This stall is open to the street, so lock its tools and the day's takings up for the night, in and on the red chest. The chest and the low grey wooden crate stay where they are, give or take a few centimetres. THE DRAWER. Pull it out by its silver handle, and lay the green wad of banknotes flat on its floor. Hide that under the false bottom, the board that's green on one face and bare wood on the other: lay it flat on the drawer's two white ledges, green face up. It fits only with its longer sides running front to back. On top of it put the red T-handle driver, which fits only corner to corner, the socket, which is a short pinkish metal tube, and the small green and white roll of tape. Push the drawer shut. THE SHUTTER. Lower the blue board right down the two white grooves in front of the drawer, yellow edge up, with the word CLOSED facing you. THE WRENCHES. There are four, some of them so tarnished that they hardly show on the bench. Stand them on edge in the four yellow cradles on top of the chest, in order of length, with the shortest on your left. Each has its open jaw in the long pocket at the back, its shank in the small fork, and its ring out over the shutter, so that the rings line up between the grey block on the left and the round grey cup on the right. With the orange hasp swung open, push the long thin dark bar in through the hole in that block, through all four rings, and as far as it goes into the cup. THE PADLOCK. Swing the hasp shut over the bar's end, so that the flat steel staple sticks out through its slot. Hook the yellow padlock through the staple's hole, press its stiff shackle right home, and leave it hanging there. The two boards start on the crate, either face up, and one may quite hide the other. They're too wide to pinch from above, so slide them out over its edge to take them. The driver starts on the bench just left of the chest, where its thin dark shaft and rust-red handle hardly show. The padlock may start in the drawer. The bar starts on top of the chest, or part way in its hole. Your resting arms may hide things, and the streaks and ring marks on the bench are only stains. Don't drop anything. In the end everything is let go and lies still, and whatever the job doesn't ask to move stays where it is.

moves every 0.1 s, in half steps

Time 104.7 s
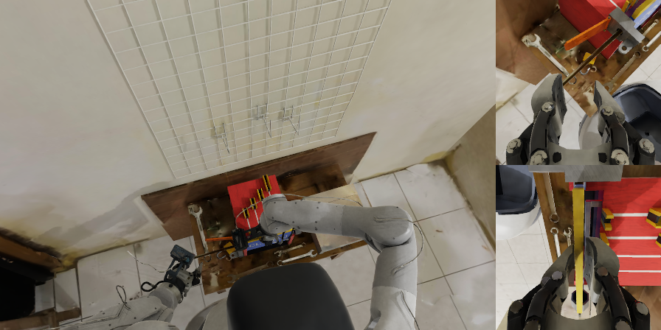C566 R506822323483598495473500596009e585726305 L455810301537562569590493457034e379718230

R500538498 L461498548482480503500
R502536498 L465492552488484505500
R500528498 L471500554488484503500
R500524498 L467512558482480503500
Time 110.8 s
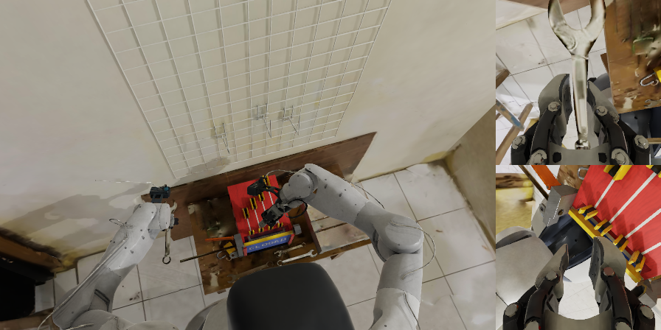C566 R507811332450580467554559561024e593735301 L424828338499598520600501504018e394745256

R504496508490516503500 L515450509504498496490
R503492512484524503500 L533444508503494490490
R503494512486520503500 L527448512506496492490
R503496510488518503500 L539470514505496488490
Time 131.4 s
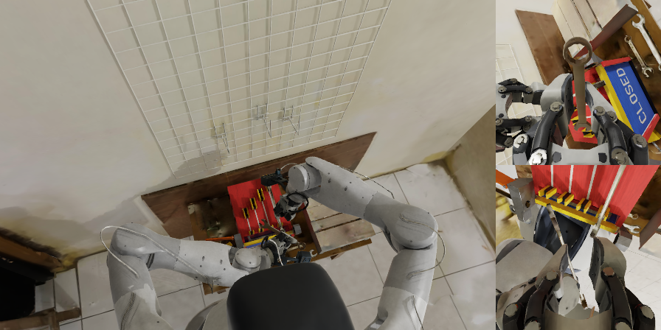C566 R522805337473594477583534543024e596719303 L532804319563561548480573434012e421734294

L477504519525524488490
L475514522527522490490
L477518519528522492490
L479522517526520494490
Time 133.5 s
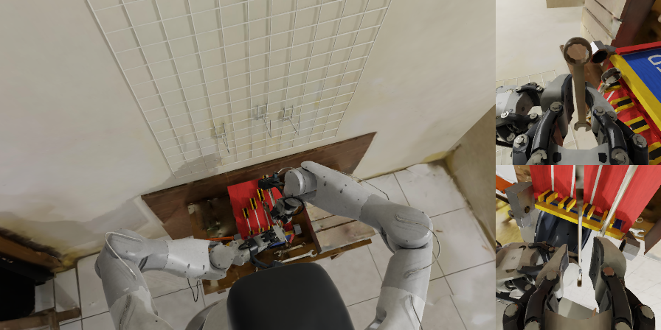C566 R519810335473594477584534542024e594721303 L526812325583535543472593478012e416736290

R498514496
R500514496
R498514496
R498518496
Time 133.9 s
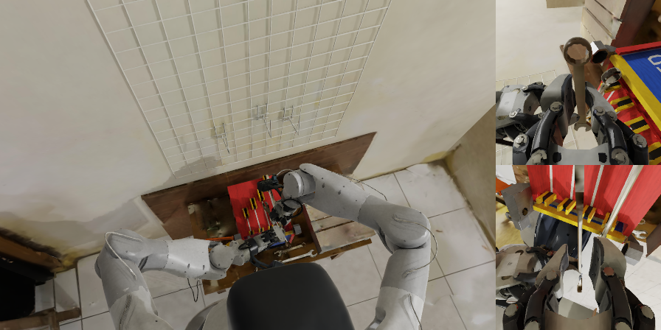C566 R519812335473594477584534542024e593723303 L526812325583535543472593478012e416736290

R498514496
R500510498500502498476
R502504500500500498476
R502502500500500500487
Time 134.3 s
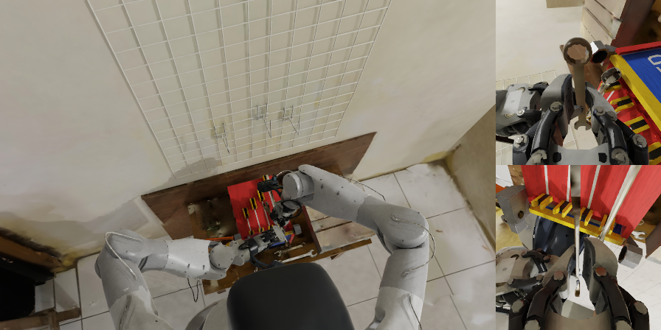C566 R519814335474594477585533541006e593723303 L526812325583535543472593478012e416736290

R496500496500500502495
R498500496500500502495
R498500496500500500495
R496500496
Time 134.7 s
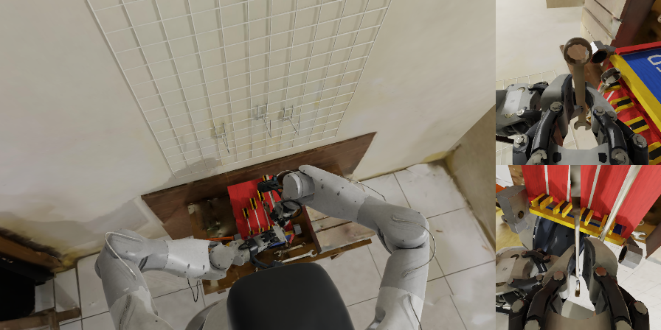C566 R519814335474594478585533541006e593723303 L526812325583535543472593478012e416736290

R498498498
R498498498
R496500496
R496500496
R498500498
R498498498
R498498498
R496500496
R496500496
R498500498
R498498498
R498498498
R496500496
R496500496
R498500496
R498498498
R496498498
R498500496
R498500496
R496500496
R496500496
R498498498
R498498498
R496500496
R496500496 L500500500500500500514
R498500496 L500500500500500500513
R498500498 L500500500500500500510
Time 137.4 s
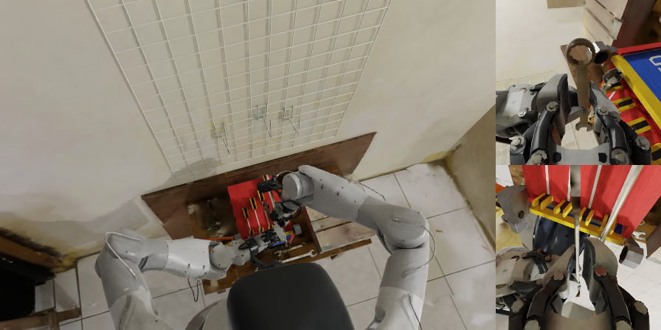C566 R519814334474594478585533541006e593723303 L526811325584535543472594478023e416736290

R498500498 L498504498
L498504498
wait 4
R491508515505506490495 L475492487
R484514529515514477495 L450480475
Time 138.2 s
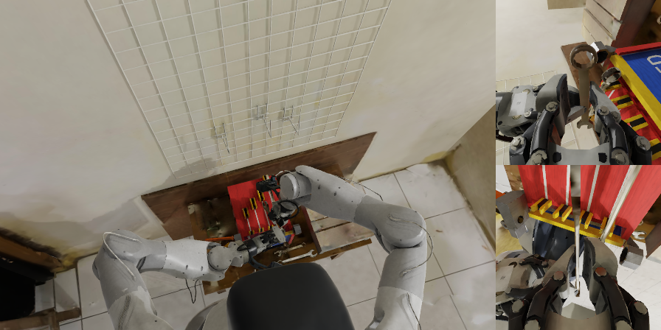C566 R518815336478596481588527539006e590723304 L523810323584535542472594479023e413734289

R480516533519514475495 L434474476500498502510
R486514529515512477495 L441472481500500500510
R492512527511510481495 L453476487500500500507
R493510522509508487495 L459482490
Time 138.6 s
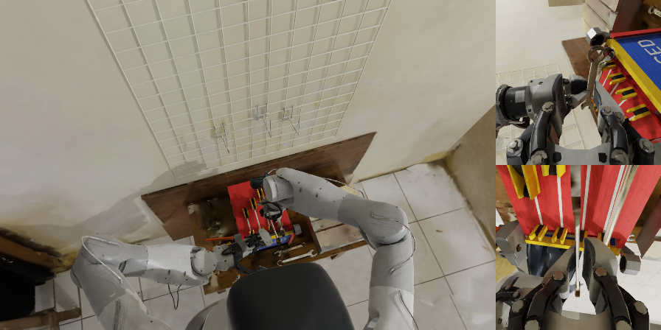C566 R514817341491599491593512534006e582723306 L514806320583535543472594479033e404729285

R497508518507508490495 L467484492
R497508512505506490495 L472486494
R497506510506504492495 L478488495e477492479
R499504510506502494495 L482490495e479494481
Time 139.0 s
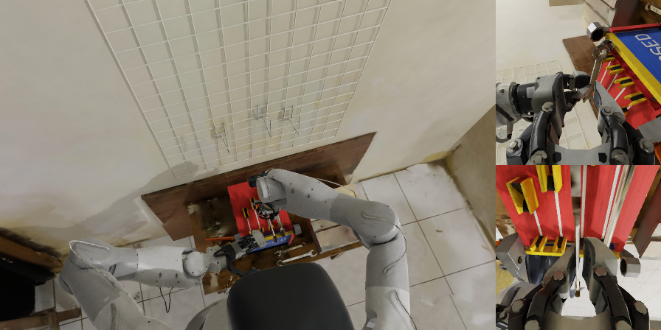C566 R513819343497600496595504530006e577723307 L508803318583535543472594479033e399726282

R501504510504502496495 L484492497
R500504508504504496495 L488492497
R500504508504504494495 L486492499
R500504508502502494495 L486494497
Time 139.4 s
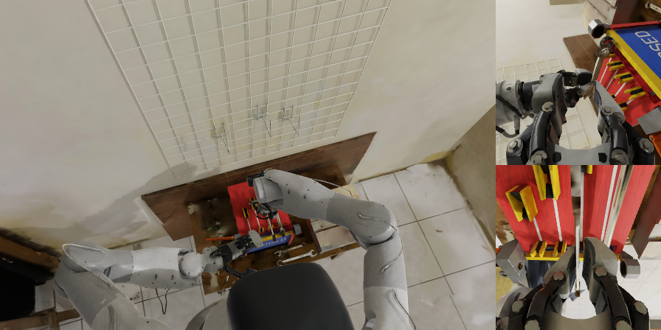C566 R513819344500600498596501528006e575723307 L506802317583535543472594478033e397725280

R500504506 L488496499
R504502504 L494498498
R504502502 L496498500
R504500502
R504500502
R504500502
R504502502
R504502502
hold
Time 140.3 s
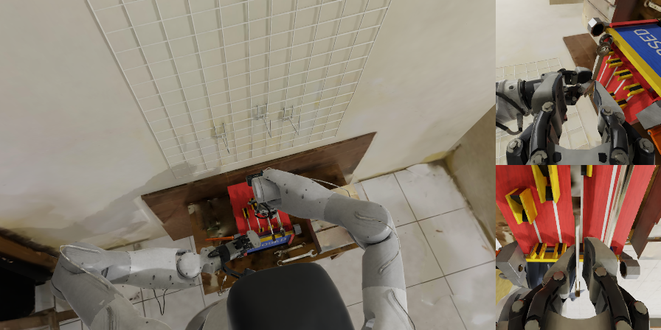C566 R513820345501600498596499528006e573724307 L504801317583535543472594478033e396724279

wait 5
R499508510502502500495
R497514518
R497512516
R498512508
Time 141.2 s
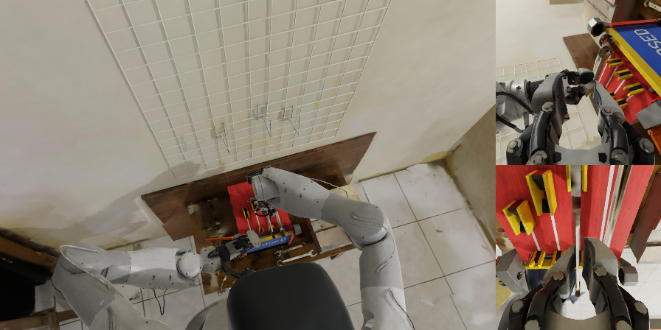C566 R513822348501600499596499527006e571725307 L504801317583535543472594478033e396724279

R498514504
R496516502
R496514504
R498514502
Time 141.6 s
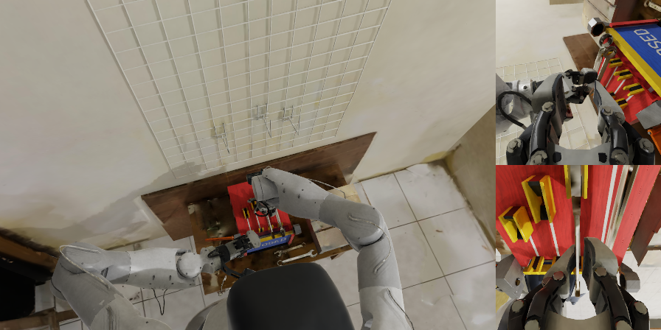C566 R512825348502600499596499527006e570727307 L504801317583535543472594478033e396724279

R498516500
R500512500
R500506500502500500514
R498500502502500500509
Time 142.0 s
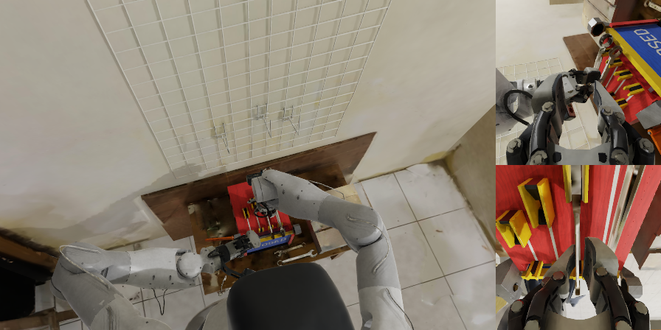C566 R512827348502600499596499527011e569728307 L504801317583535543472594478033e396724279

R498500500500498500507
hold
hold
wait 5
R500470500 L494494506488494507500
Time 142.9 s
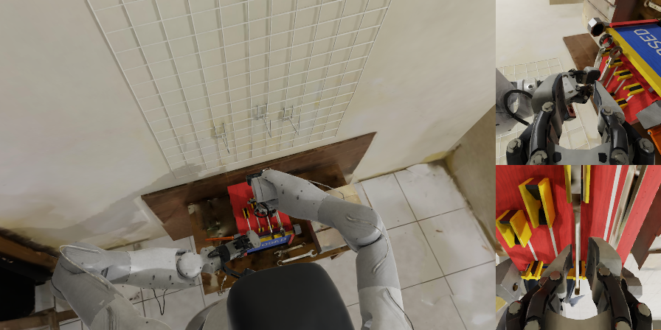C566 R512826348502600499596498528014e569727307 L504801317583537543471593476033e396723279

R500440500 L487486513477486513500
R498446504 L493480512485490509500
R498474504 L499482510483490509500
R500496498 L494492506471484514500
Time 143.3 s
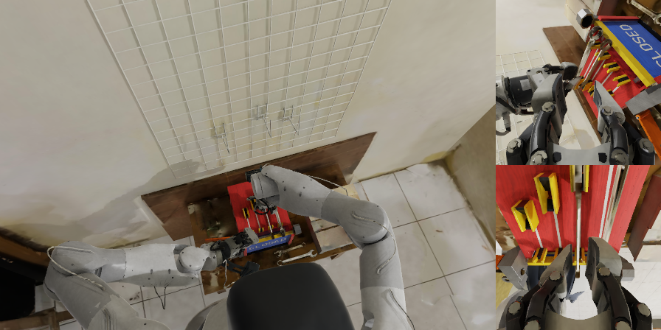C566 R512818349502600500596498528014e571723307 L501800318574552542466584458033e394719279

L504486500471482512500
L512490493471482510500
L521502483470482508500
L529508478470482506500
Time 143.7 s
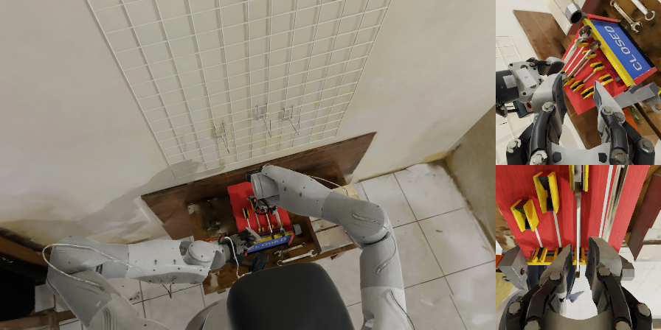C566 R512818348502600499596498528014e571723307 L502800316564566539468569435033e396718282

L536522470468480504500
L542528467470480504500
L546540467470480502500
L548548471470478502500e547562517
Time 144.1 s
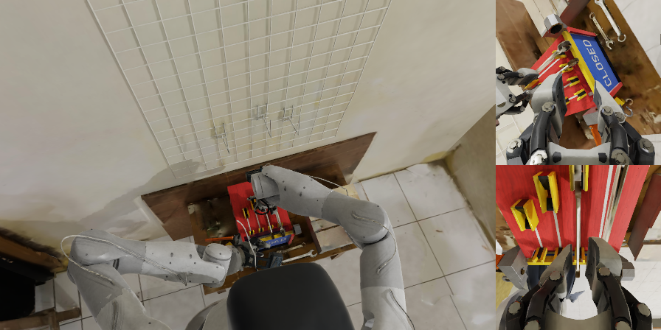C566 R512818348502600499596499528014e571723307 L510807310556576533478552417033e404724287

L531534482482486501500e530546506
L531534484484488499500
L533550484478480501500
L533544484482484501500
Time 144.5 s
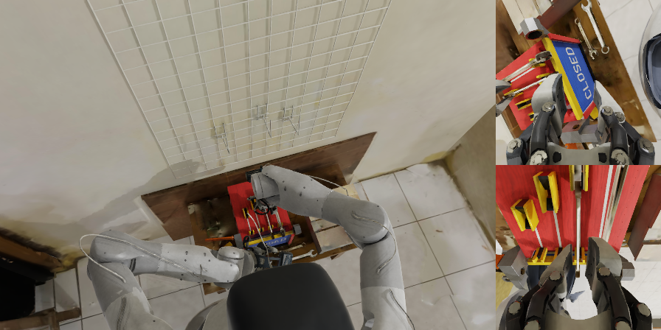C566 R512818348502600499596499528014e571723307 L516814306553580528487541409033e411732289

L533546490484484499500
L536558494480480499500
L534556492480482501500
Re498488502 L532556498482484501500
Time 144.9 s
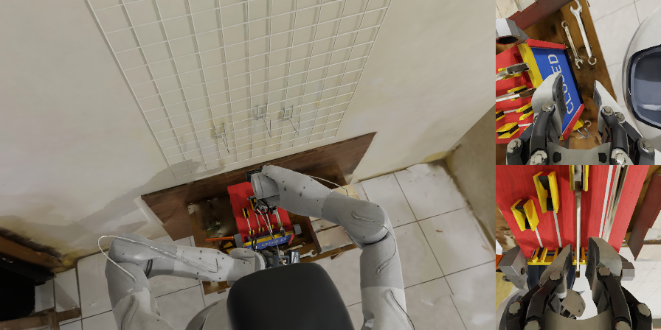C566 R512818348501600499596499527014e571723307 L523826304549584523500527404033e420742289

Re498488502 L532562502482482501500
L532566504482480501500e547554481
L531566508482480501500e549552479
L529568510482480503500
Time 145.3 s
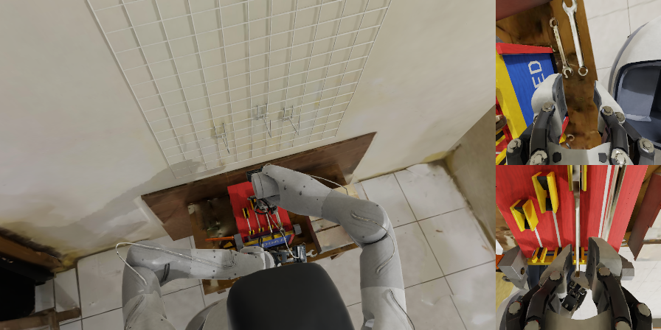C566 R512818348502600499596499527014e571722308 L529839305545587519513515402033e429751286

L527564512484482503500
L520544507488488501500
L513536509490490501500
L513536511490492501500
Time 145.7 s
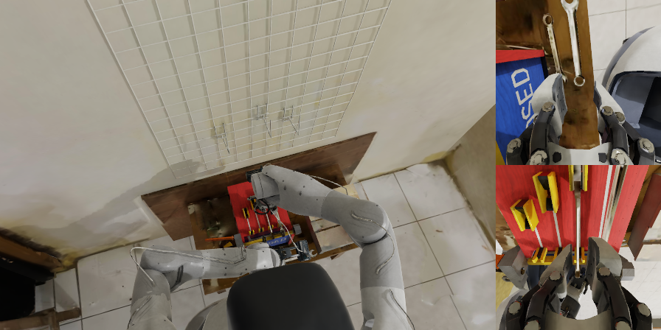C566 R512818348502600499596499527014e571722308 L532848307543589516521507402033e437755284

L513534511492492500500
L511526509494492502500
L510520505494494502500
L510516503494496500500
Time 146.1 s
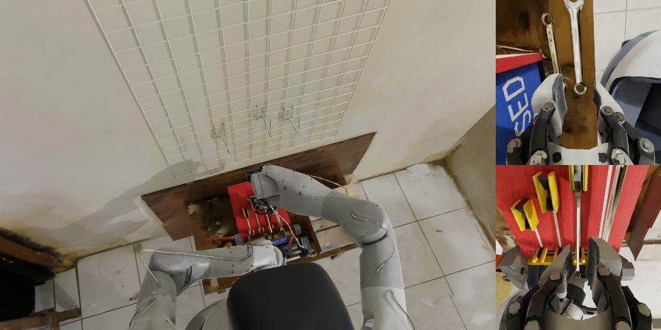C566 R512818348502600499596499527014e571721308 L534853309541590514525503403033e442757283

L506516504496496500500
L506514504496496500500
Re496488500 L508512502
Re496488500 L508512504496496500500
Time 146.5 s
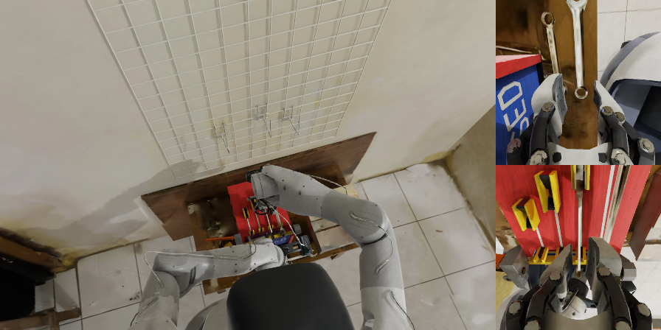C566 R512819348501600499596499527014e570721308 L534855310541590513527502404033e444758283

R504498502 L506510502
L506504500
L504500498
L504500498
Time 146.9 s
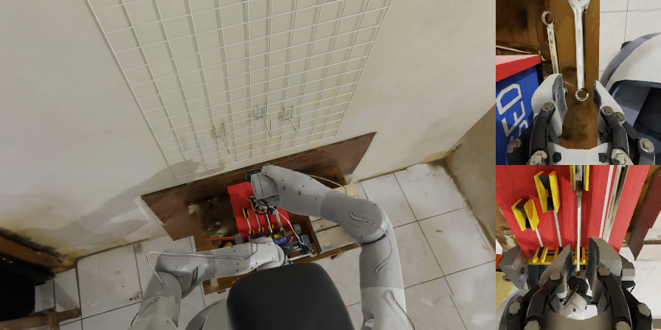C566 R512818348502600499596499528014e571720308 L535857311540591513529501404033e446758282

L504500496
L504500496
L504500498
L504498498
L504498498
L504498498
L504498498
L504500498
L504500498
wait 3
R508494494505510514511 L504530498
R515488485512520525511 L508560496
R513490485507514518507 L502548494
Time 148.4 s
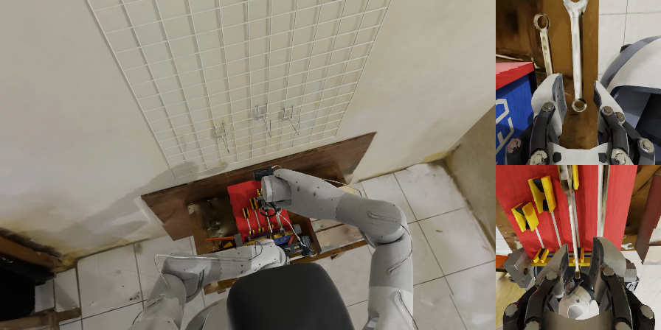C566 R515817348492600505598506519024e582721306 L537863310541590512529500404033e451760280

R505490476505512520500 L502536498
R507488478510518525500 L510534505
R521488475510522529500 L506524500500500500467
R514486471510520531500 L498510498500500500467
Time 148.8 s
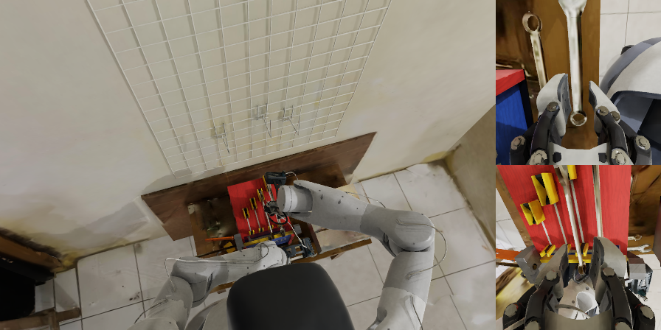C566 R517814345476596515597523507024e599726300 L538868310541590512529500404018e456761278

R514484471512522531500e587526449 L496504500500500500480
R514486473512522531500e579524445 L494504500500500500488
R516486473512520529500 L494504500500500502488
R516488471510522529500 L494504500500500502488
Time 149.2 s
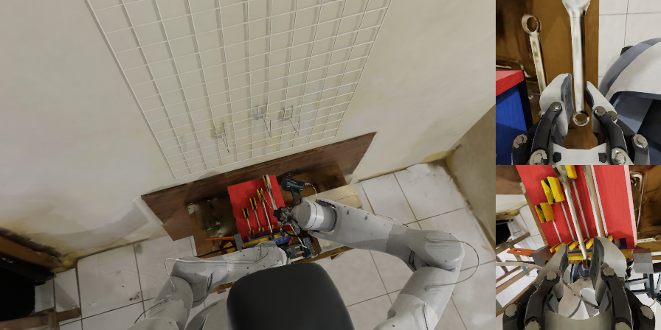C566 R521811342462588528591541496024e613731291 L539868310542590512529499404014e456761278

R514486471512522531500 L490480499500500500490
R516486473512522531500 L486456497502502498490
R517490475510518527500 L475442489503504486490
R513492477507516522500 L467442476505506478490
